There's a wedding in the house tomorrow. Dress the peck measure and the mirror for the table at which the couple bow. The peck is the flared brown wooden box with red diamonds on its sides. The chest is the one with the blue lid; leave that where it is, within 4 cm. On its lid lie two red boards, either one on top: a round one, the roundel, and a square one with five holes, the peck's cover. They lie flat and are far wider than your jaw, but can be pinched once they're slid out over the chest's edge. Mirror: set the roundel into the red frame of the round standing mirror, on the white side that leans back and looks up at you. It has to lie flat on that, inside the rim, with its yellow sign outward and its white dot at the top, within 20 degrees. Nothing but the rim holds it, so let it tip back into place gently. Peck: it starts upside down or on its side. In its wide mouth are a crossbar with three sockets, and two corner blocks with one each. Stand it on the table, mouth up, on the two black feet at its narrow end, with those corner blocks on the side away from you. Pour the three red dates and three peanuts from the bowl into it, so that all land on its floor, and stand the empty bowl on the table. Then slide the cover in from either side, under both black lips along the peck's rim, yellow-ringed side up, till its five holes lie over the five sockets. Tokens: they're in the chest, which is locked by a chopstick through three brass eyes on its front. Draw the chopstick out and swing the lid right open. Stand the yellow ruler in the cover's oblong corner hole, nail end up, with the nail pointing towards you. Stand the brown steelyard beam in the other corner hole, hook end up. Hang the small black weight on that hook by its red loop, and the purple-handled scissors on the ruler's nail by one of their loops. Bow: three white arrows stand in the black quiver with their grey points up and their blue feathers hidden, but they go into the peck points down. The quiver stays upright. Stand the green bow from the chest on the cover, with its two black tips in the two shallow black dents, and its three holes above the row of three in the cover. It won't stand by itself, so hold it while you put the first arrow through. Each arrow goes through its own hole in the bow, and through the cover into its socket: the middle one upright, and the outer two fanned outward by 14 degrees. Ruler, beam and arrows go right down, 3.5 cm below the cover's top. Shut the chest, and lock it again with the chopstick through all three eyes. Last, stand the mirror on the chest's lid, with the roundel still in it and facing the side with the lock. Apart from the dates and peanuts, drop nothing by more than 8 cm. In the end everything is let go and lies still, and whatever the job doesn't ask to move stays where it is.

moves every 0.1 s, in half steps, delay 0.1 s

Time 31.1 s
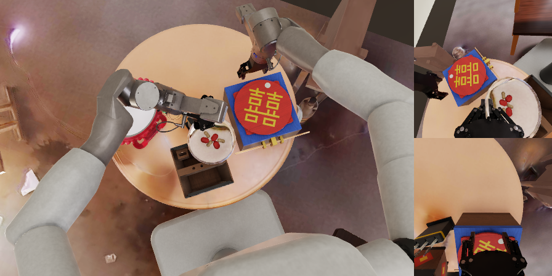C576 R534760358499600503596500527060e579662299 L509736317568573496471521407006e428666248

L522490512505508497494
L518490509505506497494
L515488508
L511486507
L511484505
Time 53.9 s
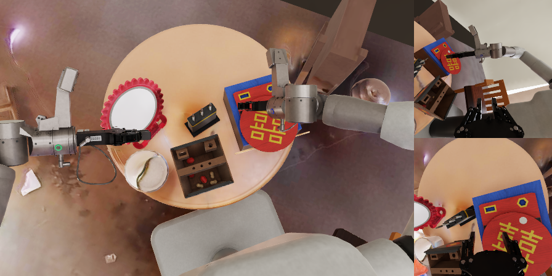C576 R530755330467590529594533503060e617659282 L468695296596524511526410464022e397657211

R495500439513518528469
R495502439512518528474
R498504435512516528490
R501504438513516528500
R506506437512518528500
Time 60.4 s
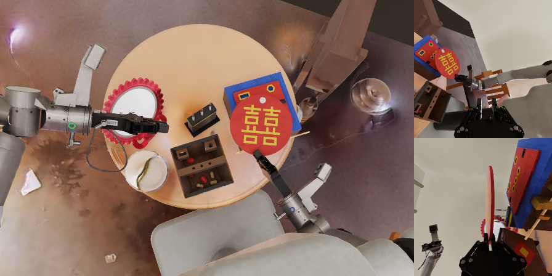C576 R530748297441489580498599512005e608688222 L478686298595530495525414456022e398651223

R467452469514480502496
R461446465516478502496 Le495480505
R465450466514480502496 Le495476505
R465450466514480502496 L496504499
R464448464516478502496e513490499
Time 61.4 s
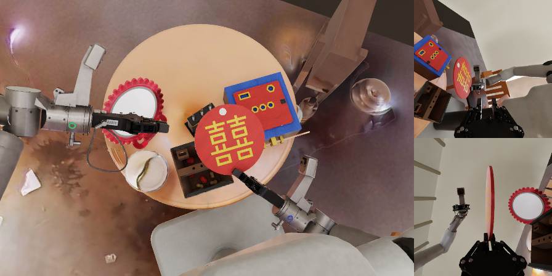C576 R512723280418471549487593533005e616683225 L478686298595530496525414456022e397646224

R465450466516480504496
R466452471516480502496
R480470482510488501496
R485474488506490501496
R482476483506490501496 Le499484506
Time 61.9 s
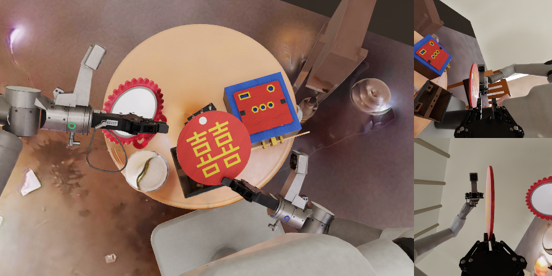C576 R506715274412466534481590540005e618682228 L478686298595530495525414456022e397644225

R482474483508490502496e500500500 Le499480506
R487480486506492501496
R489484493504494501496
R491486494504494501496
R491488494504496501496
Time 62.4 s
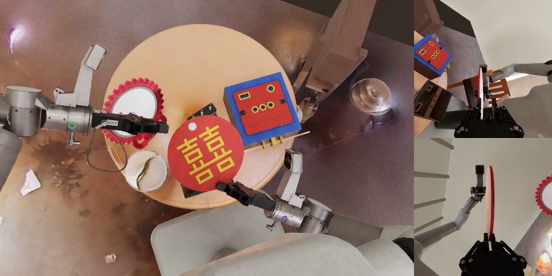C576 R503710271411464527478588542005e618682229 L478686298595530495525414456022e397642225

R492490492504496501496
R492488492
R493488494504496501496 Le499486504
R495492495 Le499486504
R497496497
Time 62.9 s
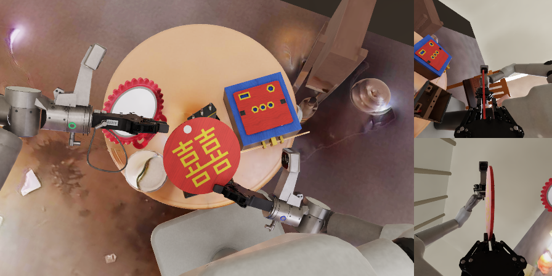C576 R501708270410463524476587544005e619682230 L478686298595530496525414456022e397641226

R499496498
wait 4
L515506498
L527510499500502498500
L528508495
L523508498
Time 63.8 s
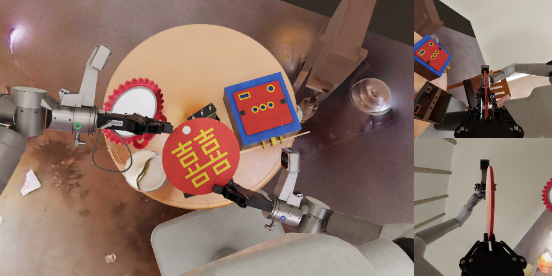C576 R501708269410463523476586544005e619682230 L482688298595530495525414456022e397641227

L519506497
L520506495
L515502498
L515502498
L515502498
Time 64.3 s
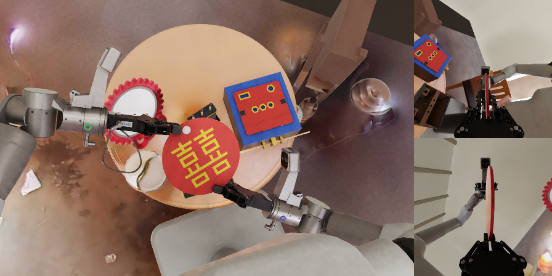C576 R501708269410463523476586544005e619682230 L485689298595530495525414456022e398643228

L516504496
L516504496
L511502497500500500478
L505500497500500500478
L502498499500502500488
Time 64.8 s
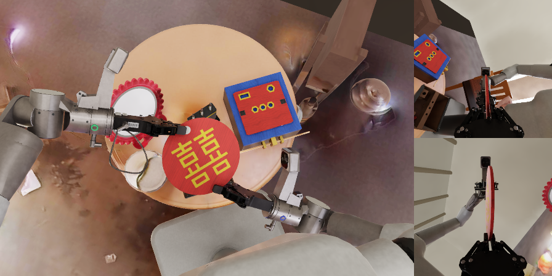C576 R501708269410463523476586544005e619682230 L488690297595530495525414456009e398643228

hold
hold
hold
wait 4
R500500500500500500515
R500500500500500500515
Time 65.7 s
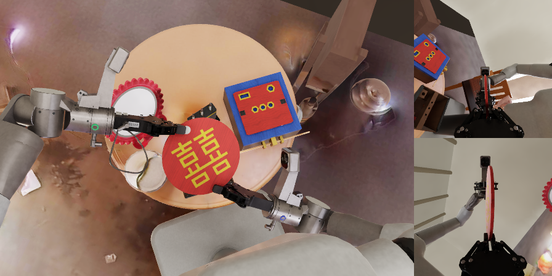C576 R501707269410463523476586544006e619682230 L488690297595530494524414455005e399643228

R500500500500500500512
hold
hold
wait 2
R526514494
R553524487
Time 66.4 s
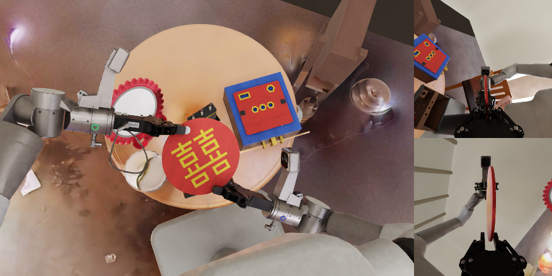C576 R502707269411461523474586545018e619681230 L488690297595530494525414455005e398643228

R550528488
R524518494 L477508511505496503496
R508506500 L453516521512492509496
R503502503 L442534533518490517496
L449544537522488520496
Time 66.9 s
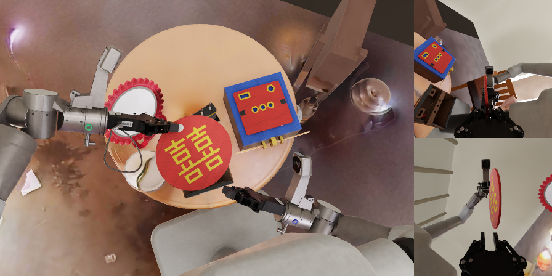C576 R509711267410462523475586544018e621679229 L481693301593536501531419450005e398643227

L466536529515490514496
L465536524513492514496
L459544531518492517496
L455546530516490517496
R503512528497498489500 L458546527515492514496
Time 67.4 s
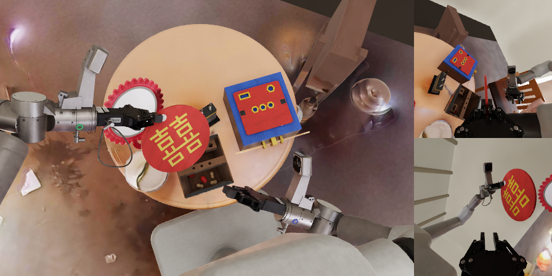C576 R509711267410462523475586544018e622679231 L472703309587548515546434441005e397643225

R505524555493496480500 L456550528517492515496
R507522572493498478500 L453554529516490517496
R503510544497498487500 L469534515510494511496
R504510542498498485500 L472536513510494511496
R503518554493496480500 L463546524515494514496
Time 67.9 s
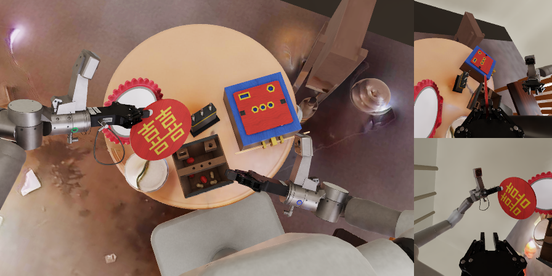C576 R510717279405479523489592538018e625675237 L464713316580554526557448436005e397646223

R506516567493496478500 L454560526516492517496
R502514565496496476500 L461562525517492515496e506532491
R501514560496496476500 L467564523517492515496e508536492
R504512559496496476500e506488524 L469564525517490515496
R504512557496496476524e504490524 L474566522517492515496
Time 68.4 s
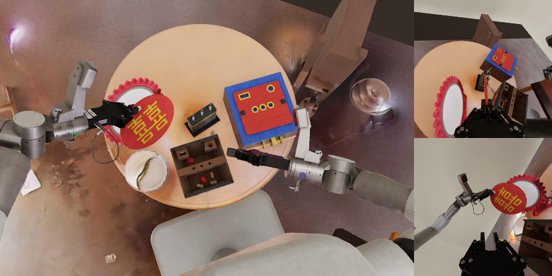C576 R511722293402500521506595532018e628671244 L454727322570559540567466434005e398651222

R502510556496496476524 L479570519517492515496
R501510554496496476516 L482574516516492517496
R501512562495496472521 L490546506508496508496
R501514568494494466519 L499516498
R502508573497494464512
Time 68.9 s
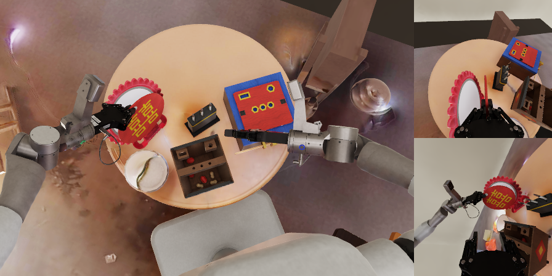C576 R512728308406529515532591525058e628669253 L450740326561561551573481435005e401657223

R503506571496494466500
R502508566496492466500
R502512565497494464500
R503508561499494465500
R504510557499494465500
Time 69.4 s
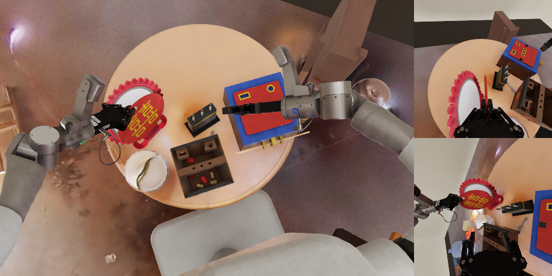C576 R515733323420560507559577524060e622670264 L450740326561561551573481434005e401657223

R506512557499494465500
R507514553499494465500
R510516552499496465500
R512520550499496463500
R516526550501496463500
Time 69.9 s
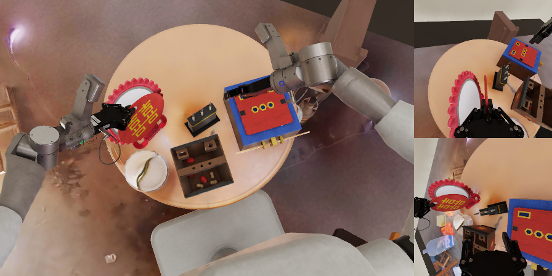C576 R519739335445583502581553525060e610672277 L450740326561560551573481434005e401657223

R520528551501496463500
R527536550499496463500e446480557
R528540551501496465500e447476555
R522524535502498476500
R523526533503500478500
